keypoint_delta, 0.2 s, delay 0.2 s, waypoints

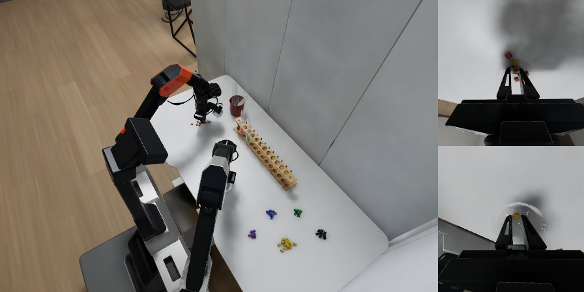R 10 1001 496, 0 100 1, 97 1 -23, 17. L -88 1011 866, 0 100 0, -34 0 -94, 16. Camera 1025, 0 82 57, 100 1 0

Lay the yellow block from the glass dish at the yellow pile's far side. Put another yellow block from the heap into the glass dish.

R501507500494500498503500496 L495502500497500496499500504
